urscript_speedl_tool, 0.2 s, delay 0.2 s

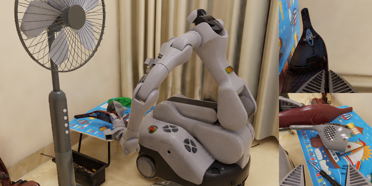R 17 677 1960, -54 74 -39, -59 0 81, 79. L -174 758 1669, -37 -13 92, -7 -98 -17, 5. Camera 875, 0 34 94, 100 0 0

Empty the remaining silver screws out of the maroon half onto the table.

speedl(in_tool([0.000, 0.000, 0.000, 0.00, 0.00, 0.00]), a=5) # right
rq_move(84) # right
speedl(in_tool([-0.009, -0.013, -0.010, 0.01, -0.02, -0.04]), a=5) # left
rq_move(255) # left
